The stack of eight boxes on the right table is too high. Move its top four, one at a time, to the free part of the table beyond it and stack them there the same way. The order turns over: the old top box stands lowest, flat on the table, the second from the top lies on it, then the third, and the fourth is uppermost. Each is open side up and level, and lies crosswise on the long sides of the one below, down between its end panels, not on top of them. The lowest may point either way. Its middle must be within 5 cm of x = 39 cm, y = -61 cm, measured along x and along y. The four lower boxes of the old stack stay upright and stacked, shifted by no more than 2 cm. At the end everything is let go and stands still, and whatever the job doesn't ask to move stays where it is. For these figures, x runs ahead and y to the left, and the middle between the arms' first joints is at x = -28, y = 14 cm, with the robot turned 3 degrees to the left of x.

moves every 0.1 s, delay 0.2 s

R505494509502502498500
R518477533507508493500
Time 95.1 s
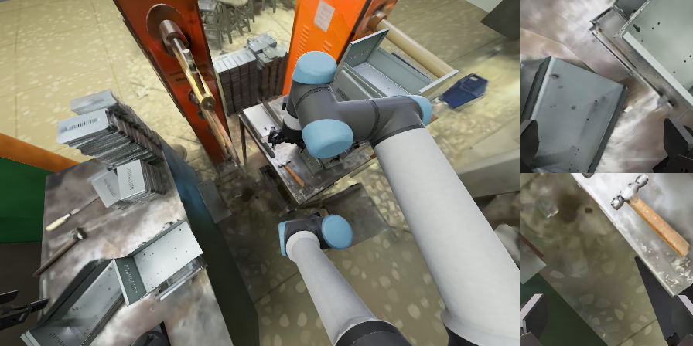C568 R522622321498600499598501482085 L347621210501600502598499483085

R538452566514517486500
R557427595521527480500
R572408609527533478500
R550437572519523485500
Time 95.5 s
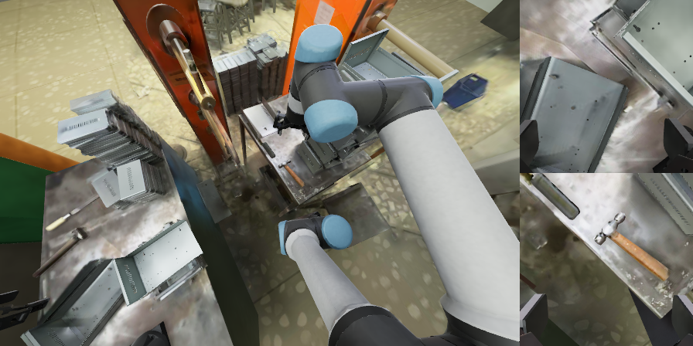C568 R533607341514598512593491465085 L347621210501600502598499483085

R554432568520524486500
R559423568523527485500
R552432560521524488500
R545441546519521490500
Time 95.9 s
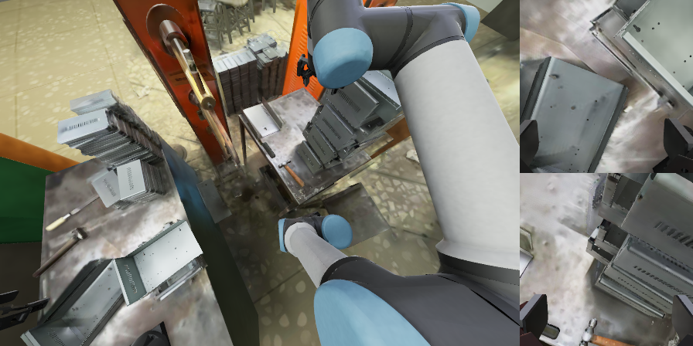C568 R555578370541586530573489432085 L347621210501600502598499483085

R539449536517518492500
R540447536517518491500
R519478515507509496500
R505496504
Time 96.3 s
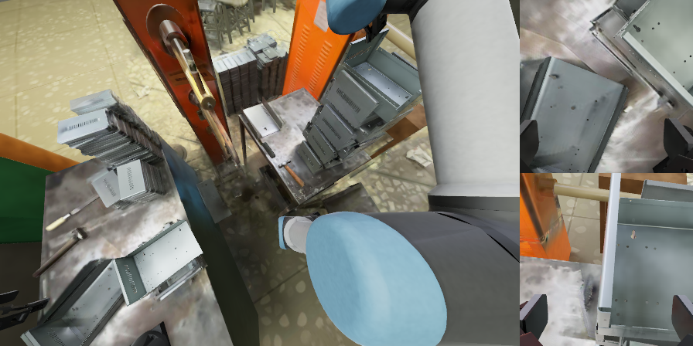C568 R570557385559572536553499415085 L347621210501600502598499483085

hold
R501502500
R501502500
R501502500
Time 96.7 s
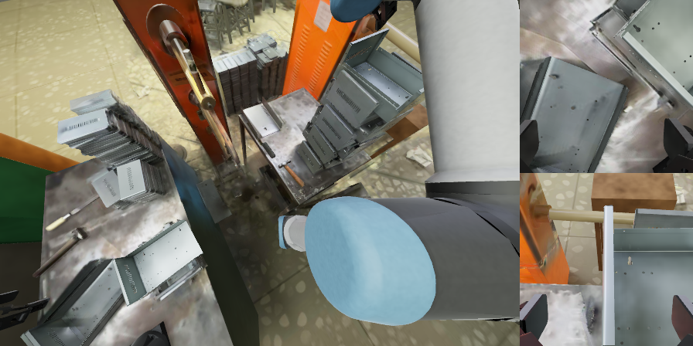C568 R572556386561571536551500414085 L347621211501600502598499483085

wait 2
R508513507
R525538520
R542560530500499500500
R540556525
R523531512
R506509503
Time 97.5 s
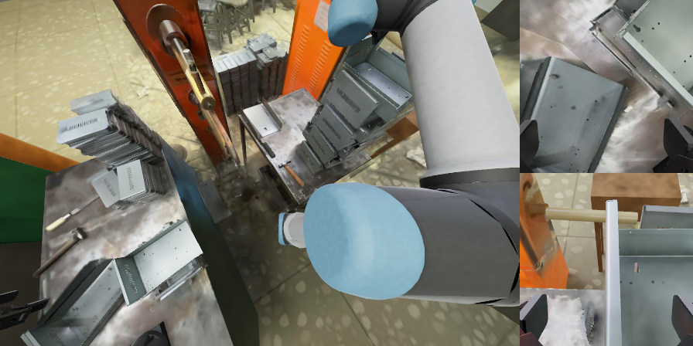C568 R583572394560571536551500414085 L347621211501600502598499483085

hold
hold
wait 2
R500500500500500500460
R500500500500500500460
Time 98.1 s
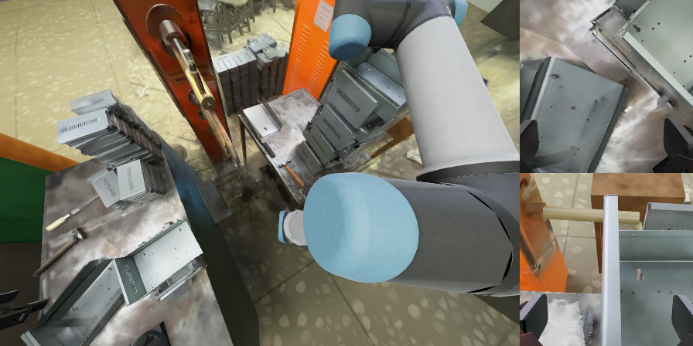C568 R585574394560571536552500414085 L347621211501600502598499483085

R500500500500500500460
R500500500500500500460
R500500500500500500460
R500500500500500500460
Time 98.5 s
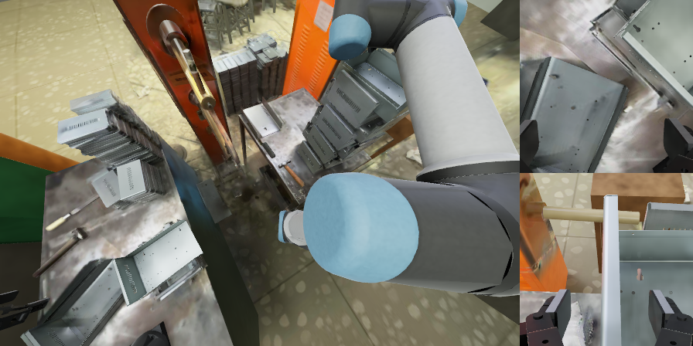C568 R585574394560571536552500414043 L347621211501600502598499483085

R500500500500500500472
R500500500500500500486
R500500500500500500491
R500500500500500500491
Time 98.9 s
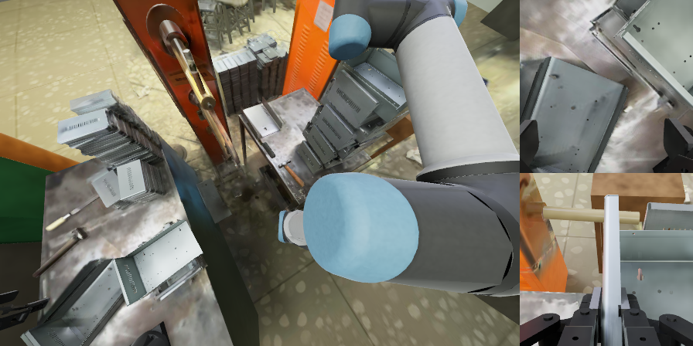C568 R585574394560571536552500414009 L347621211501600502598499483085

R500500500500500500491
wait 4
R500494500
R500488500
R500483500
R500482500
R500481500
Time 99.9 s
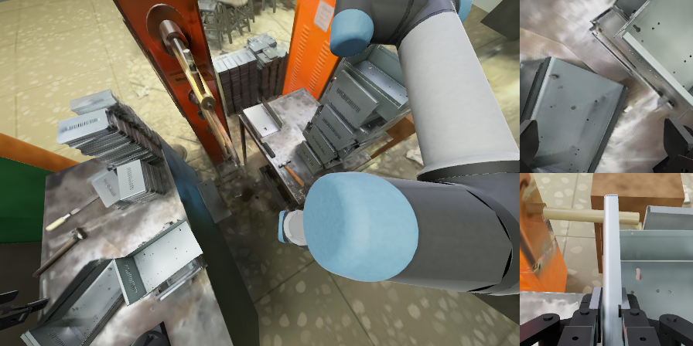C568 R585572394560571536552500414010 L347621211501600502598499483085

R500487500
R500492500
R500497500
R500497500
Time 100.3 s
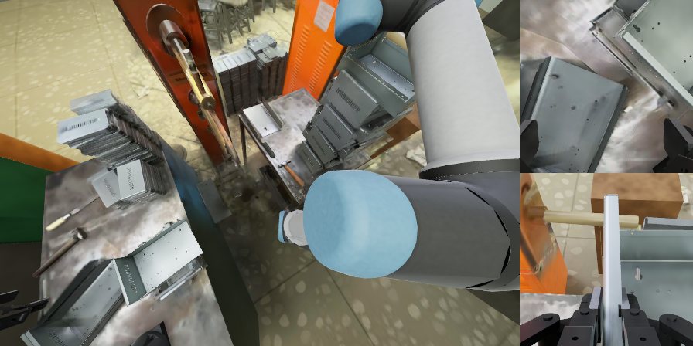C568 R585568394560571536552499414010 L347621211501600502598499483085

R500497500
R500497500
R500497500
R500498500
R500498500
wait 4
R499498503
R494496512
R488493525500499500490
R480492539
R474491549499498500491
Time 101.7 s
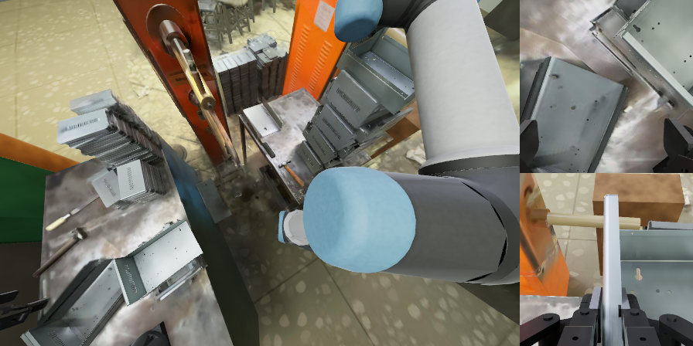C568 R583566398560571537552500414010 L347621211501600502598499483085

R466493557
R461497560499497500491
R455502561
R452505558499497499490
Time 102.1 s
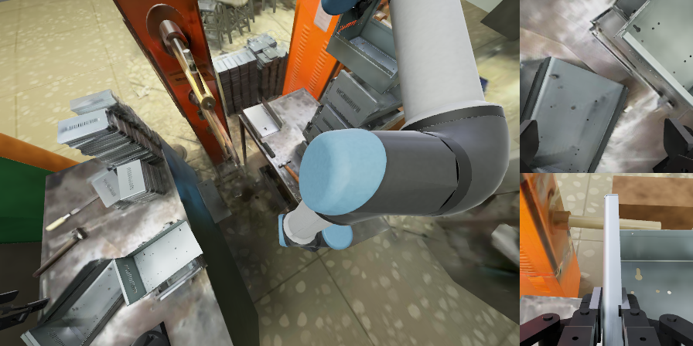C568 R572562418560571538554500416010 L347621211501600502598499483085

R449510554
R450513547499497499490
R453516539
R460516530
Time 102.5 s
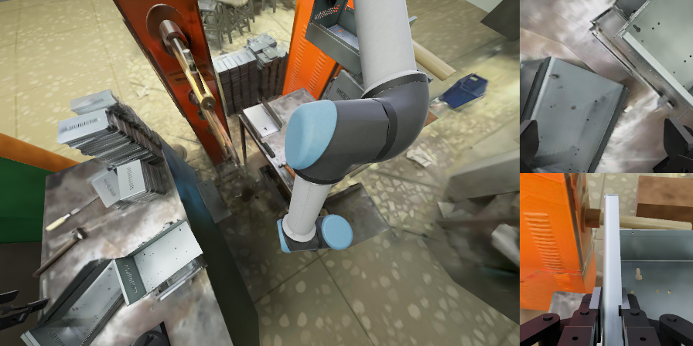C568 R554564437559571539556499417010 L347621211501600502598499483085

R469514522499499500490
R481510513
R491506506
R498504502
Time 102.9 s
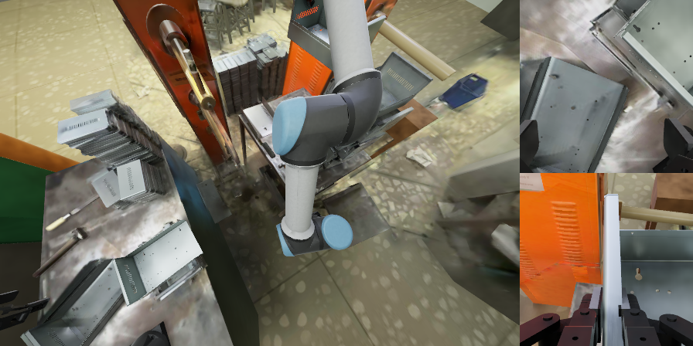C568 R542569446558571540558499418010 L347621211501600502598499483085

R500503501
R500503500
R500503500
R501503500
R501501500
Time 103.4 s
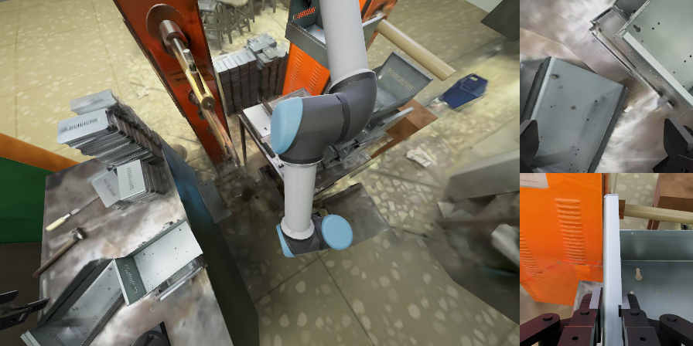C568 R541569447558571540558498418010 L347621211501600502598499483085

hold
hold
hold
R499510506
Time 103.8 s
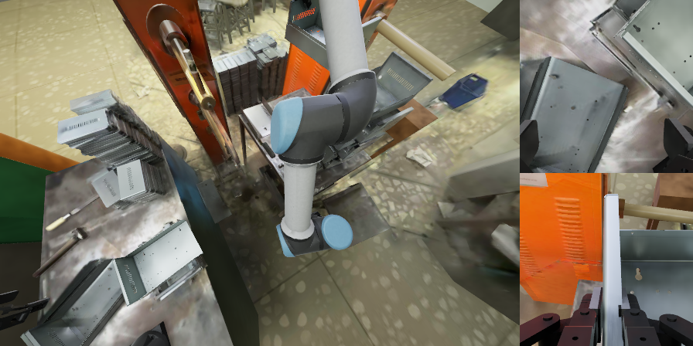C568 R542570447558571540558498419010 L347621211501600502598499483085

R497540520500501500490
R494584537500503500490
R492627547500505500490
R492655546500506500491
R495608528499504500490
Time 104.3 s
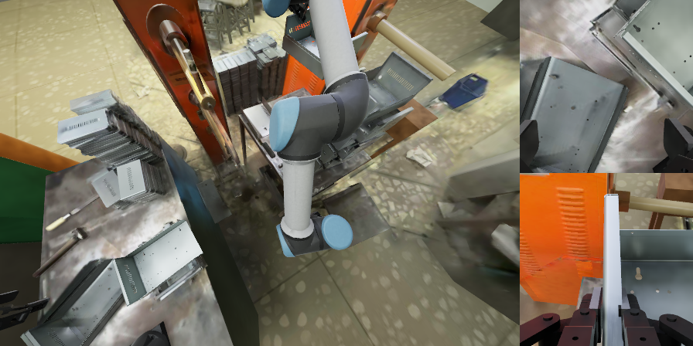C568 R540594457559571538555498417010 L347621211501600502598499483085

R496613518499504500490
R497621509500504500490
R497608507500504500490
R499593499500503500491
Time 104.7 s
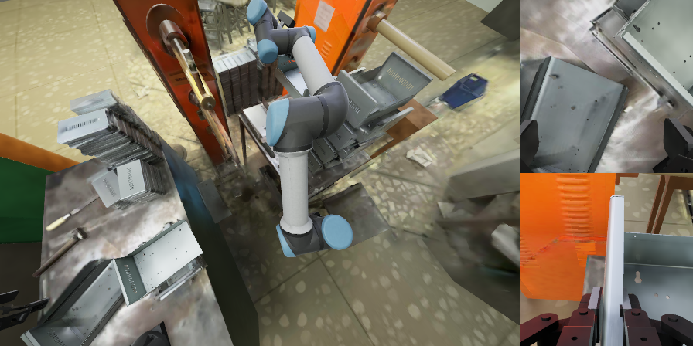C568 R539639466561571534550498414010 L347621210501600502598499483085

R500580494500503500490
R500582492500503500489
R499537495500501500490
R499510499
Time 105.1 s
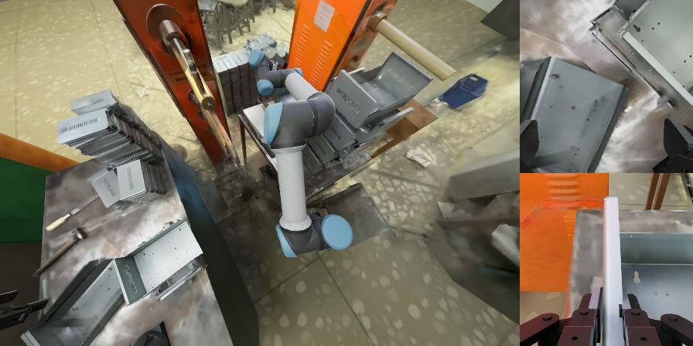C568 R539671465563571532547498412010 L347621210501600502598499483085

R499502499
hold
hold
hold
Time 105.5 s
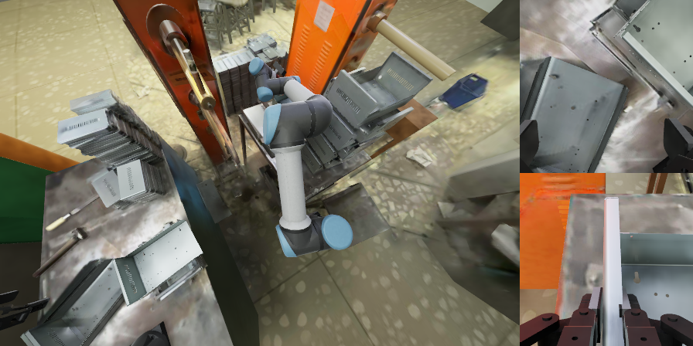C568 R539674465563571532547498412010 L347621210501600502598499483085

hold
R499502500
R499503500
R500505500
R500506500
R500507500
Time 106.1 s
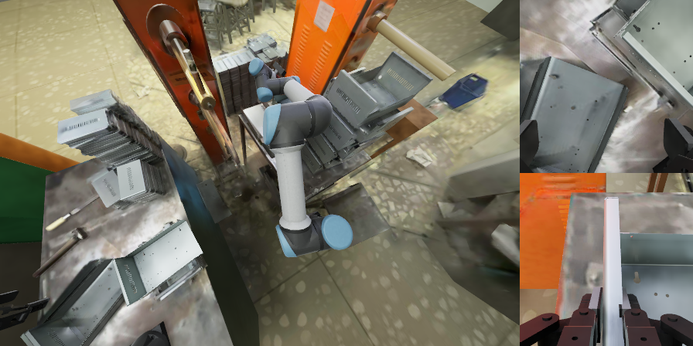C568 R539674465563571532547498412010 L347621210501600502598499483085

R500506500
R500506500
R500506500
R500506499
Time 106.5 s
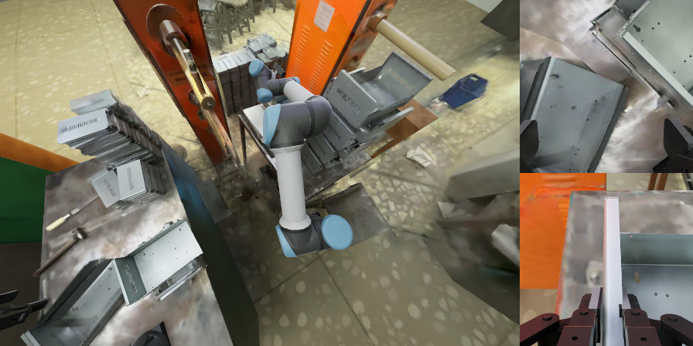C568 R539675465563571532547498412010 L347621210501600502598499483085

R500506499
R500506499
R500505500
R500505500
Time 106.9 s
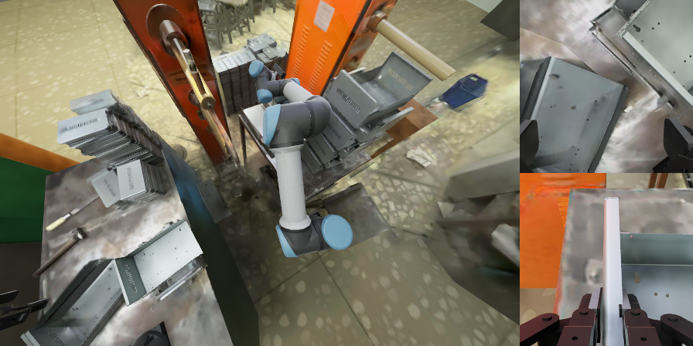C568 R539676465563571532547498412010 L347621210501600502598499483085

R500505500
R500506500
R500506500
R500505500
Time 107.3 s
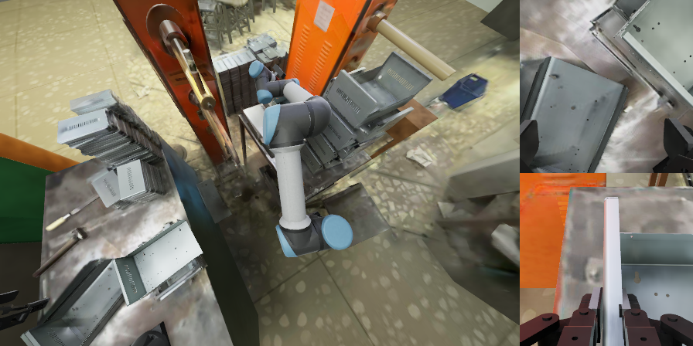C568 R539677465563571532547498412010 L347621210501600502598499483085

R500504499
R500503499
R500503499
hold
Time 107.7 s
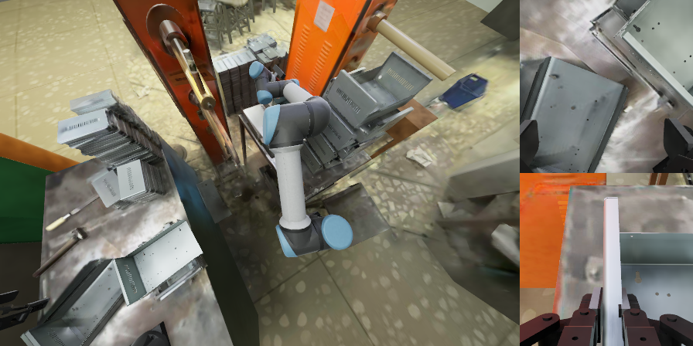C568 R539678465563571532547498412010 L347621210501600502598499483085

hold
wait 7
R500501500500500500518
R500501500500500500518
R500500500500500500518
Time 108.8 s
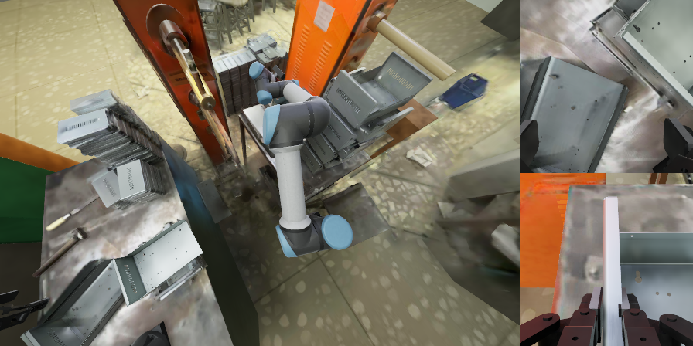C568 R539678465563571532547498412010 L347621210501600502598499483085

R500499500500500500509
R499493500
R498487499
R497481499
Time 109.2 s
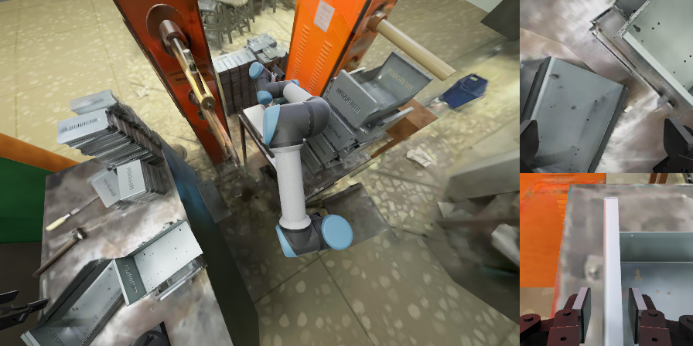C568 R539678465563571532547498412028 L347621210501600502598499483085

R497479499
R497477500
R497476500
R497475500
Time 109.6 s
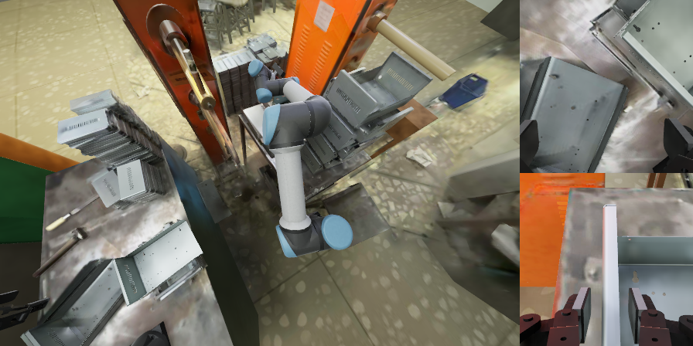C568 R538674464563571531547497412028 L347621210501600502598499483085

R498478500
R499484500
R499489501
R500491501
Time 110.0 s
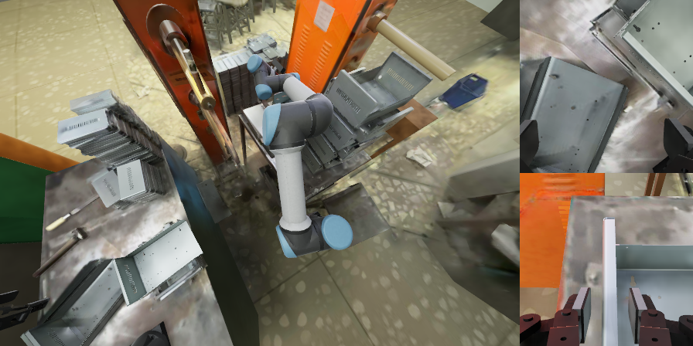C568 R537669463563571531547497412028 L347621210501600502598499483085

R500492501
R500492501
R500493501
R500494501
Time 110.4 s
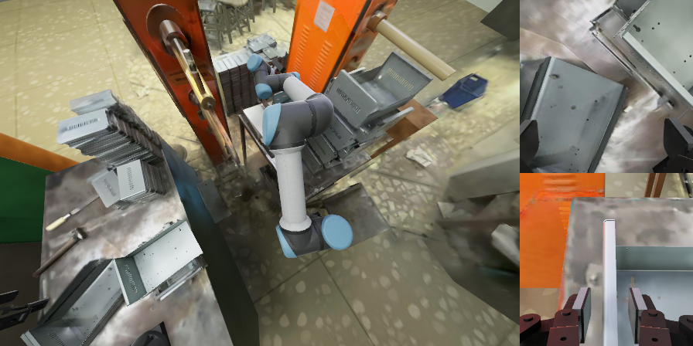C568 R537668464563571532547498412028 L347621210501600502598499483085

R500497501
R500498500
hold
hold
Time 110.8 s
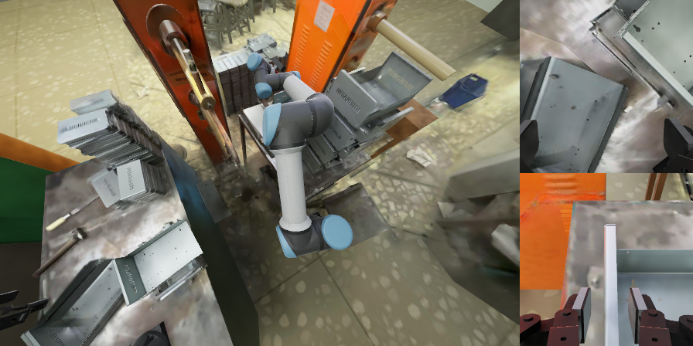C568 R537667464563571532547498412028 L347621210501600502598499483085

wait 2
R501493499
R505475494
R512448485
R519423474499501501500
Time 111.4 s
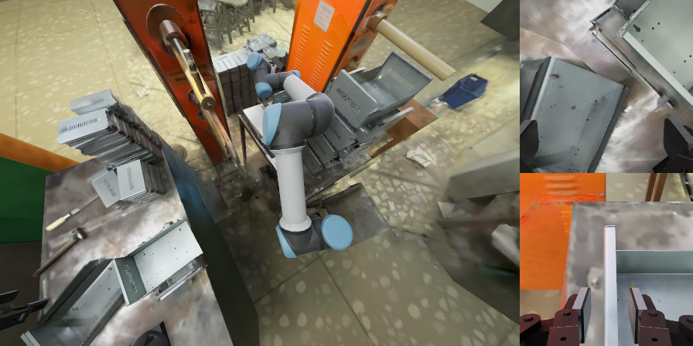C568 R537664463563571532547498412028 L347621210501600502598499483085

R525403462
R529389448499501502500
R532384433499501502500
R533384420
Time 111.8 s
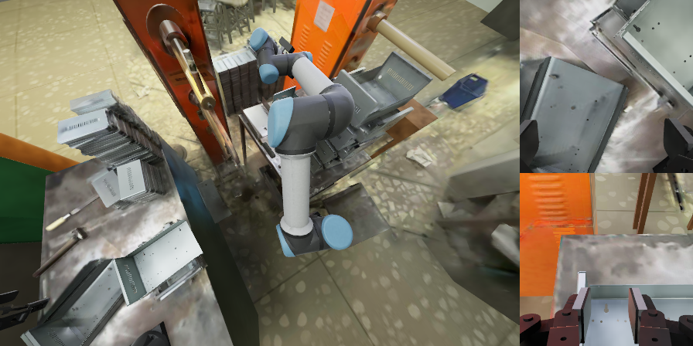C568 R545632451562572531546498411028 L347621210501600502598499483085

R533389409499501502500
R532398401499501502500
R529412397499501503500
R525428399
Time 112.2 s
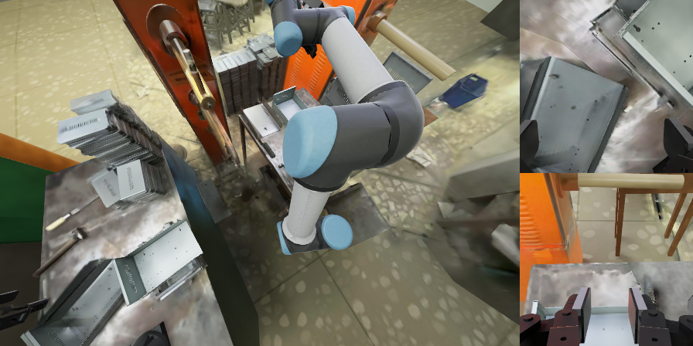C568 R556591420561573530545499411028 L347621210501600502598499483085

R520444406499501502500
R516458419
R512472437
R507486461
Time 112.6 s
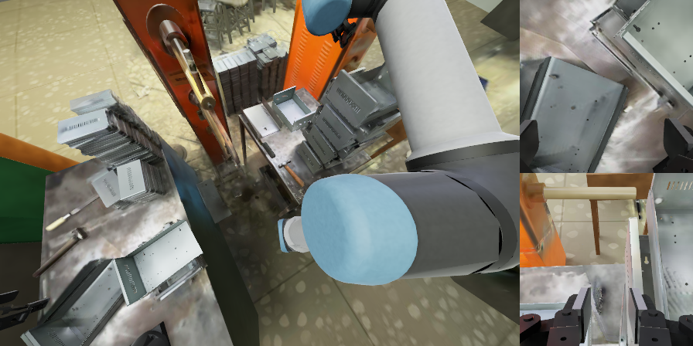C568 R563567385560575529544500410028 L347621210501600502598499483085

R503496483
R501501497
R501503500
R501503500
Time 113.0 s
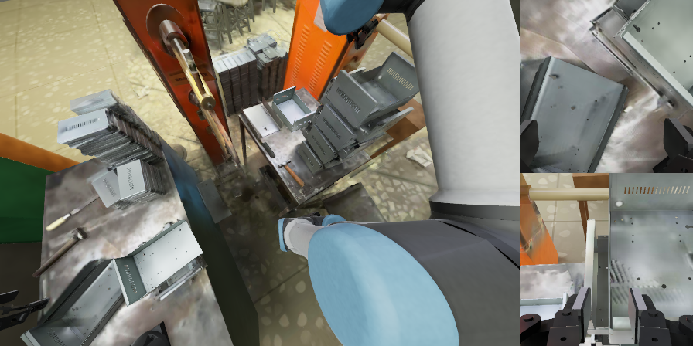C568 R565563375560575529544500410028 L347621210501600502598499483085

R500502500
hold
hold
hold
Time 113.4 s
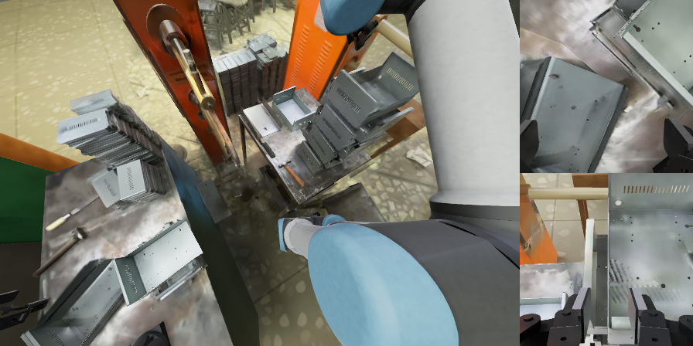C568 R565563375559575529544499410028 L347621210501600502598499483085

hold
R505507505
R518522516500499501500
R536541527
R551556532
R557560528
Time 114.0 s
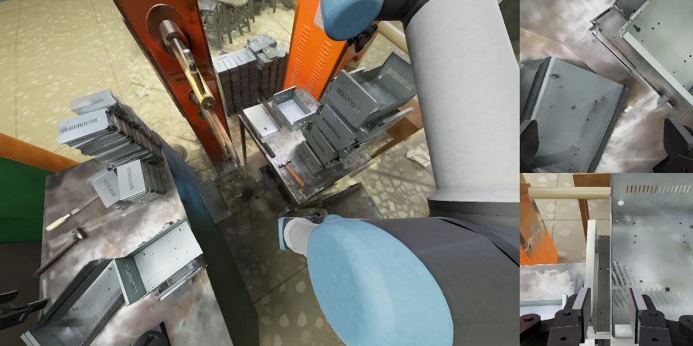C568 R571570380558576529545500411028 L347621210501600502598499483085

R553554520500499500500
R538537511
R518518504
R505505501
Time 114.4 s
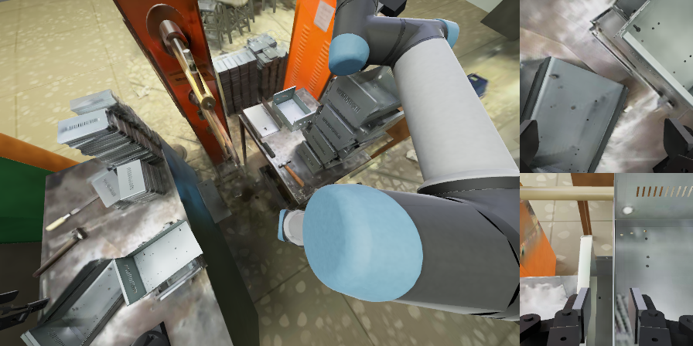C568 R589589388558576530546500411028 L347621210501600502598499483085

hold
hold
hold
R502505501500500500483
R505509503500500500483
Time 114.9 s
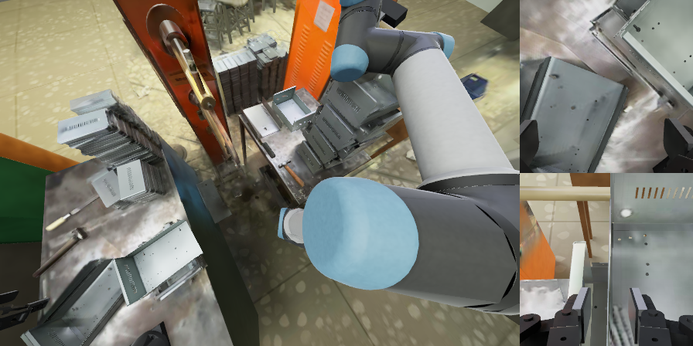C568 R591590388558576530546500411028 L347621210501600502598499483085

R506511503500500500485
R506509503
R504508502
R503508502
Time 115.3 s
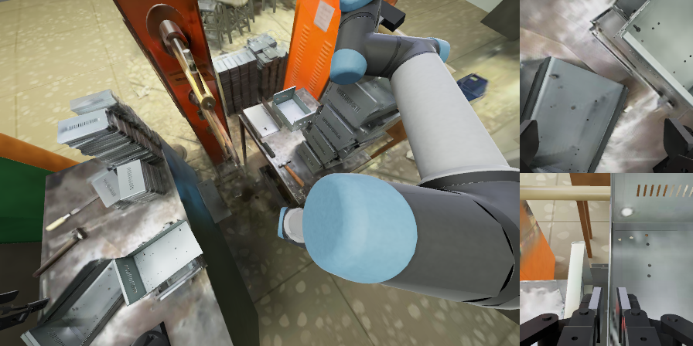C568 R592593389558576530546500411011 L347621210501600502598499483085

R502509501
R502507501
R502507500
R502506500
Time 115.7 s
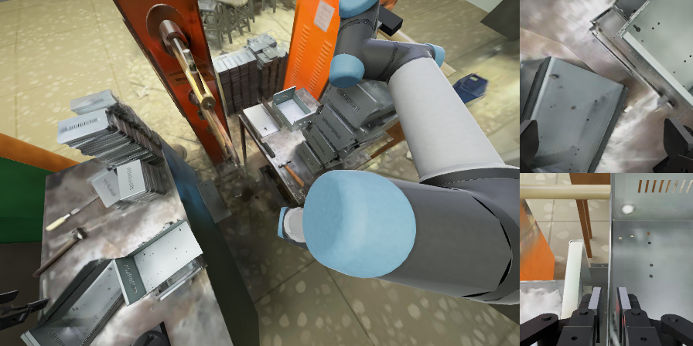C568 R593595389558576530546500411011 L347621210501600502598499483085

R502507500
R502505500
R501505500
R501504500
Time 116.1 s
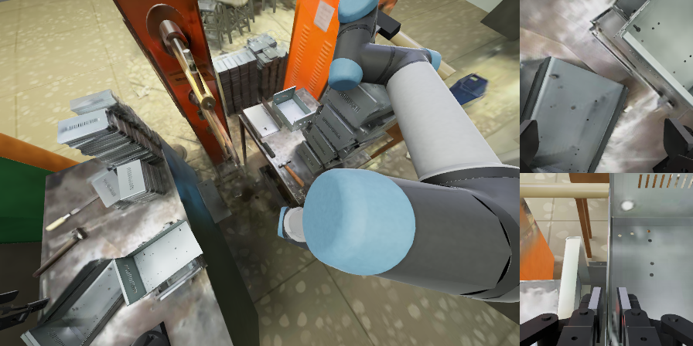C568 R594597389558576530546500411011 L347621210501600502598499483085

R501504500
R501504500
R501503500
R501503500
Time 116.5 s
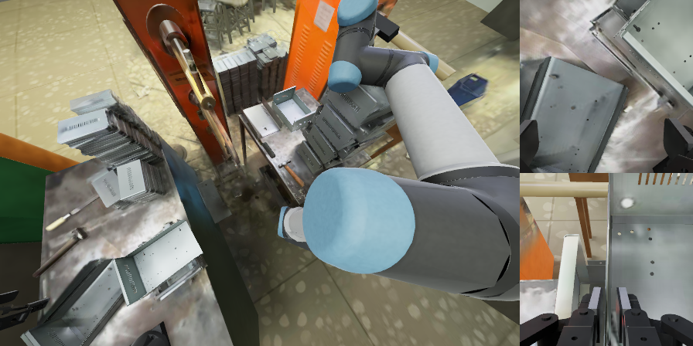C568 R594599389558576530546500411011 L347621210501600502598499483085

R501503500
R501503500
R501503500
R501503500
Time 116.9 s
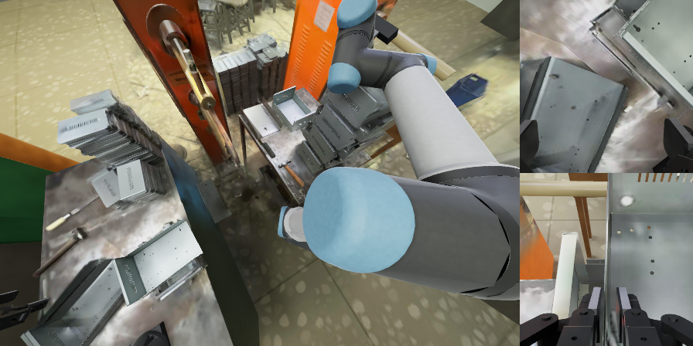C568 R594599389558576530546500411011 L347621210501600502598499483085

R500504500
R500504500
R500504500
R501503500
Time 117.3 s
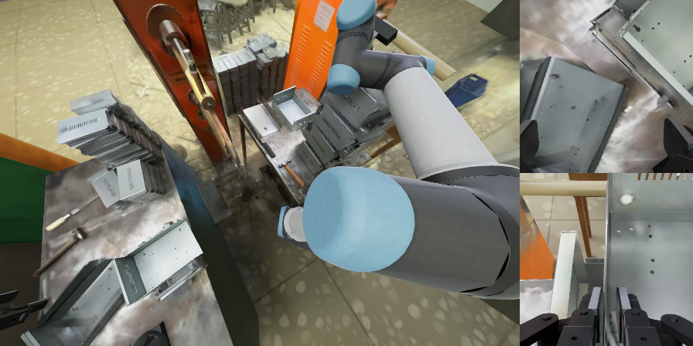C568 R594600389558576530546500411011 L347621210501600502598499483085

R501503500
R501503500
R500502500
hold
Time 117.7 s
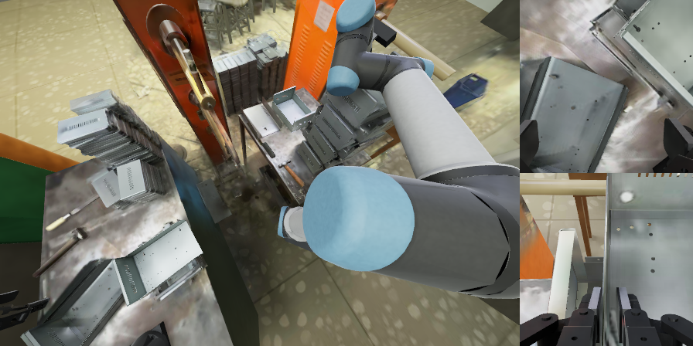C568 R595601389558576530546500411011 L347621210501600502598499483085

hold
hold
R500500500500500500489
R500500500500500500489
R500500500500500500490
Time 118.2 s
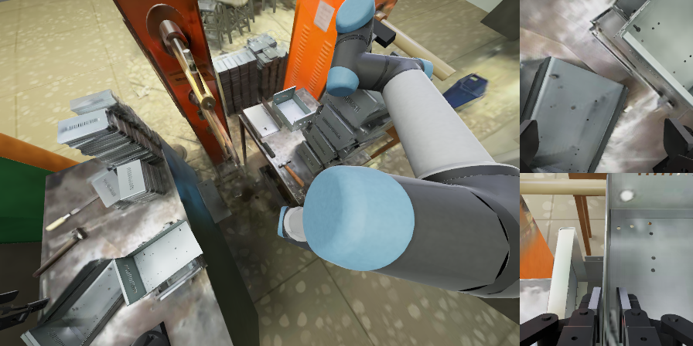C568 R595601389558576530546500411010 L347621210501600502598499483085

hold
hold
hold
hold
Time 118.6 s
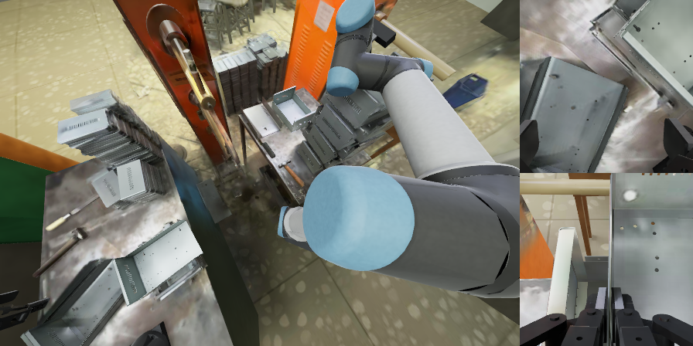C568 R595601389558576530546500411003 L347621210501600502598499483085

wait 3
R500494500
R500488500
R500483500
R500481500
R500479500
R500480500
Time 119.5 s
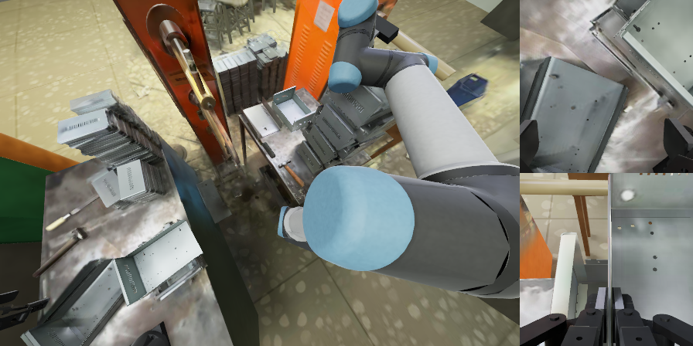C568 R595598389558576529546499411003 L347621210501600502598499483085

R500479499
R500478499
R500476499
R500476500
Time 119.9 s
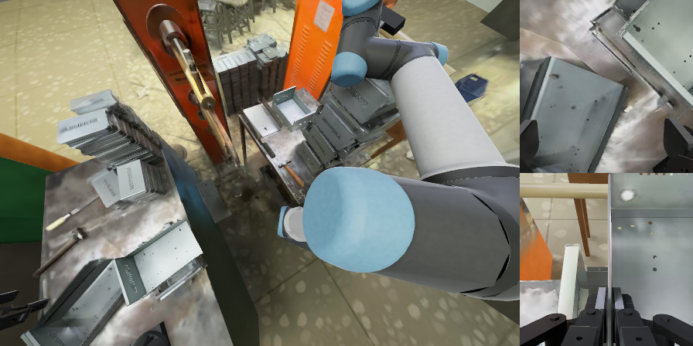C568 R595593389558576529546499411003 L347621210501600502598499483085

R500476500
R500479499
R500485499
R500491499
